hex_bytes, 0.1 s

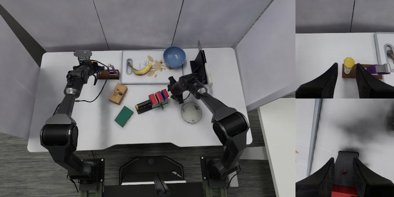R 131 924 319, -19 98 10, 37 17 -91, 29. L -277 837 442, 0 76 65, 100 0 0, 29. Camera 998, 0 95 30, 100 0 0

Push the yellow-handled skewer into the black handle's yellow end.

7F880680D800800800B727FE7FC812800800800B77
